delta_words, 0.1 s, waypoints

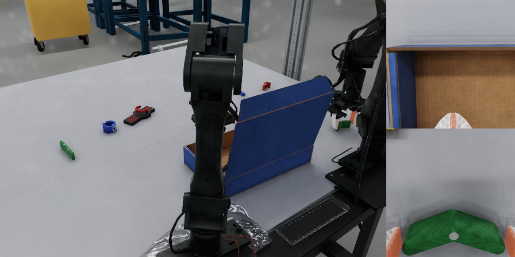R 513 602 1043, 1 100 0, 89 0 46, 73. L 41 534 830, -13 97 22, 86 0 52, 0. Camera 625, 0 51 86, 100 0 0

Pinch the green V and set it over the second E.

R right 0 tipaway 0 close 17 L down 1 tipaway 0
